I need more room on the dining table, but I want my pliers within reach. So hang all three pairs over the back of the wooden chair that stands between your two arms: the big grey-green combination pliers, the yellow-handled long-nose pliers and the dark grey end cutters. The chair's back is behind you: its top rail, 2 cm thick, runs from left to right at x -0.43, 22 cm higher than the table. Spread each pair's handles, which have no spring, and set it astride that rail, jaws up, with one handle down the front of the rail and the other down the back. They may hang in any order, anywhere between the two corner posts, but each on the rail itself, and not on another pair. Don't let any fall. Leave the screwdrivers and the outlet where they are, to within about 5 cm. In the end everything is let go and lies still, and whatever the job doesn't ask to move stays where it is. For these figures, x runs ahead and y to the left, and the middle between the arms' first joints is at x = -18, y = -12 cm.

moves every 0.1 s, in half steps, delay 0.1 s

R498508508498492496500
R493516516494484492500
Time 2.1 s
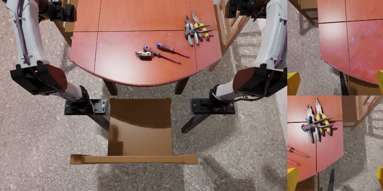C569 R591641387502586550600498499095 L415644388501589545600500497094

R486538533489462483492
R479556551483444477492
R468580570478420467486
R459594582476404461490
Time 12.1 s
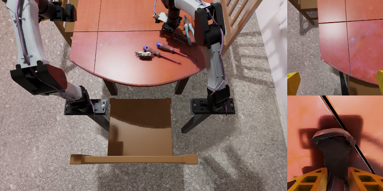C569 R534714422500600501554500584025 L415644388501589545600500497094

R508428498514492505490
R500434500512492505490
R500434500512492505490
R500432500512494505490
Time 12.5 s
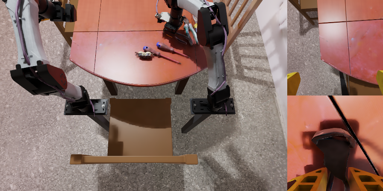C569 R535712421500600501554499584025 L415644388501589545600500497094

R500432500512494505490
R500436500512496505490
R500450498508496502490
R502470496
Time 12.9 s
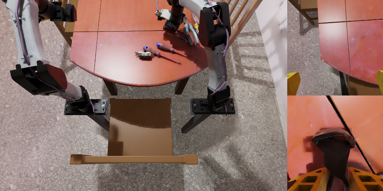C569 R535706421498600506552496585025 L415644388501589545600500497094

R502492496
hold
hold
R498502504
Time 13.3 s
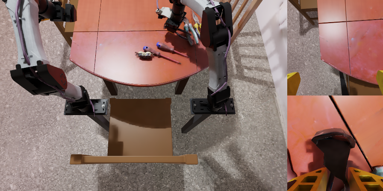C569 R535704421498600506551496586025 L415644388501589545600500497094

R498502504
R498502504
R498502504
R500502504
R500502504
R500502504
R498502504
R498502504
R500504502
R502506500
R502506500
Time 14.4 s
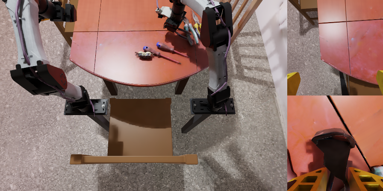C569 R535703421497600507551496586025 L415644388501589545600500497094

R500506500
R492510506
R483512513
R462520530502500500490
R444524541
R427528544504500502490
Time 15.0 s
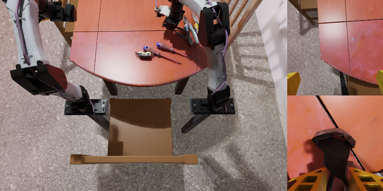C569 R531705427497600509551494586025 L415644388501589545600500497094

R420532539504498504490
R436536524
R453538515
R476538505494504500490
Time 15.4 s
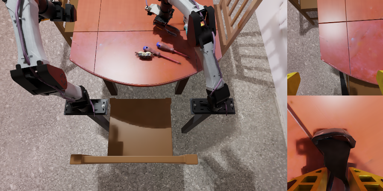C569 R520711434495599512549492587025 L415644388501589545600500497094

R488538497492504498490
R496530492492502498490
R496522492494502498490
R496512494
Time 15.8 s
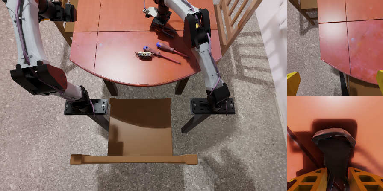C569 R519716434496599509550494586025 L415644388501589545600500497094

R496510494
R494510494496500500524
R494510494496500500524
R494510494496500500521
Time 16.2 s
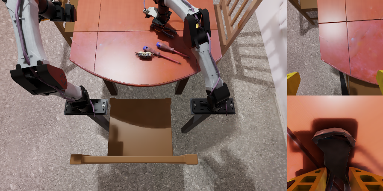C569 R519715435496599510550493586047 L415644388501589545600500497094

R497514490
R499518488494500500500
R499514490
R498510492
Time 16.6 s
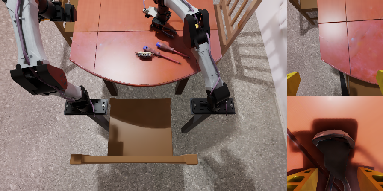C569 R519716434496600509550494586047 L415644388501589545600500497094

R498508492
R498508492
R498508492
R498508492
R498508492
R498508492
R498508492
R498498494
R498488494500500502500
R500464496504500504500
R502440498508500506500
R517428491506500504500
R531416486508500504500
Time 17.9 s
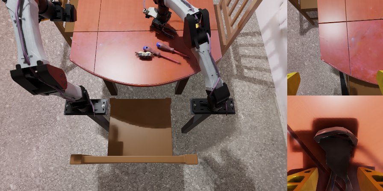C569 R519716433497600508550494586047 L415644388501589545600500497094

R552418475506502502490
R568426468504502502490
R576438472504502502471
R577450476504500502476
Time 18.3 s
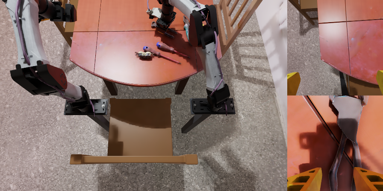C569 R526710426499600505551497586033 L415644388501589545600500497094

R559458483506498502473
R541460488508496504485
R520462501512496505500
R510462509512496505500
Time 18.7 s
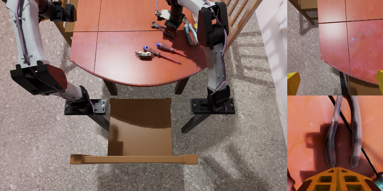C569 R535708421501600501553499585000 L415644388501589545600500497094

R505462514512496507500
R507464512512496505500
R507464512510496505500
R507464510510498505500
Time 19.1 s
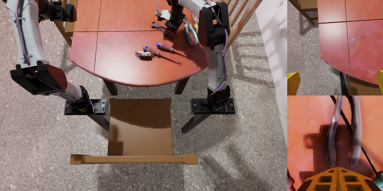C569 R536708421500600502552498586000 L415644388501589545600500497094

R505466510510498505500
R504476506506500504500
R500492502
R500506498
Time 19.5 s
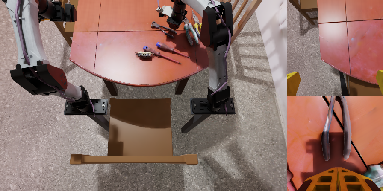C569 R536703422498600507551495586000 L415644388501589545600500497094

R500510498
R500510498
R500510498
R500508498
R502508498
R502508498
R500508498
R500508498
R500508498
R500508498
R500506498
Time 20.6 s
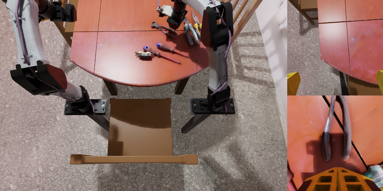C569 R536703422497600507551495586000 L415644388501589545600500497094

hold
hold
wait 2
R487512511502498500500
R477524523502496500500
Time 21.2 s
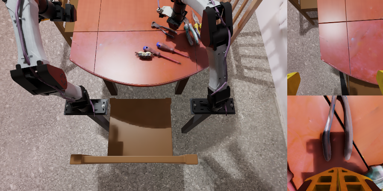C569 R536704422498600506551496586000 L415644388501589545600500497094

R477540523498496498500
R483546519496498498500
R487544509494498498500
R490538505496498498500
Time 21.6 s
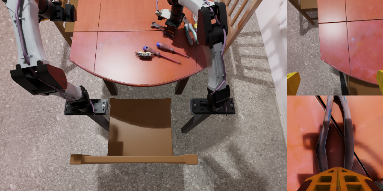C569 R536712424499600502551499586000 L415644388501589545600500497094

R494528506498498498500
R498520504498500498500
R496510508
R496506508
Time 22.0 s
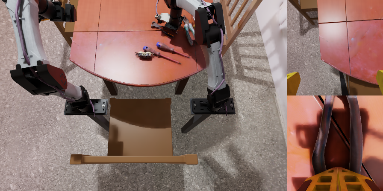C569 R536716423501600498551501586000 L415644388501589545600500497094

R496506508
R496506506
R496506506
R496506506
R496506506
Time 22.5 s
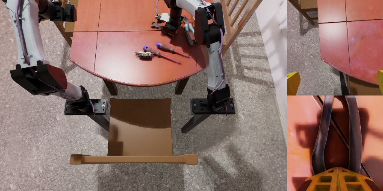C569 R536716424501600498551501586000 L415644388501589545600500497094

R498506506
R498506504
R498506502
R498502502
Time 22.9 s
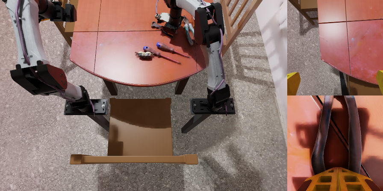C569 R536716424501600498551502586000 L415644388501589545600500497094

R498498502
R498498502500500500540
R498498502500500500540
R500500500500500500536
R501502488496500500512
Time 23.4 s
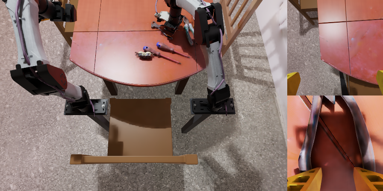C569 R535716426501600501551499586041 L415644388501589545600500497094

R503502486494500500506
R503502482492498500500
R503502484494500500500
R503502484494500500500
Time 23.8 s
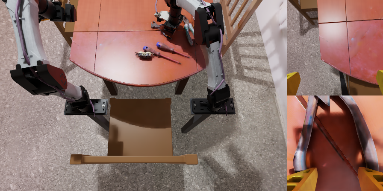C569 R535716427501600502551498586049 L415644388501589545600500497094

R501478484498498502500
R501454488504500502500
R502440498508496504500
R504428508510492505500
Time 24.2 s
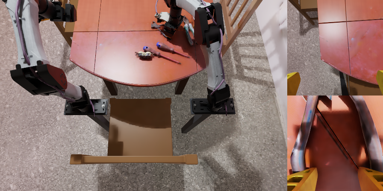C569 R536716424501600499551500586049 L415644388501589545600500497094

R512430539512478505500
R518432567514466503500
R518454577514464503500
R529494560504468498500
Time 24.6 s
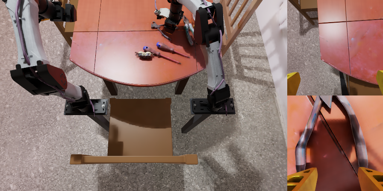C569 R535709432499600504541497591049 L415644388501589545600500497094

R529522526494476496500
R519522511494484496500
R512508509498490498500
R507494514504494500500
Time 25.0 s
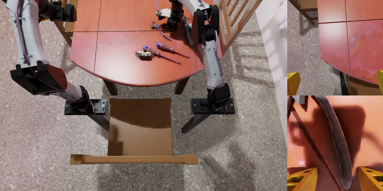C569 R538716433501600497534502594049 L415644388501589545600500497094

R505498516504496500500
R507500514
R505500516
R505500516
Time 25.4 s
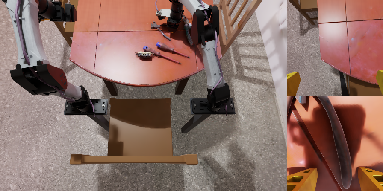C569 R538716433501600497533503594049 L415644388501589545600500497094

R505500516
R507500516
R507500516
R505500514
R505500514
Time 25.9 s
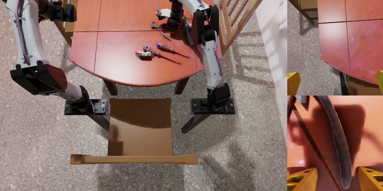C569 R538716433501600497532503595049 L415644388501589545600500497094

R505500512
R503500510
R504500506
hold
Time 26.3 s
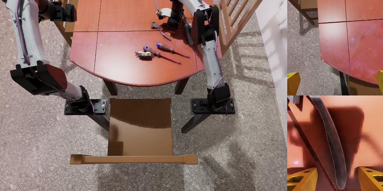C569 R538716435501600499532501595049 L415644388501589545600500497094

hold
hold
R502498498498500498486
R502498498498500498486
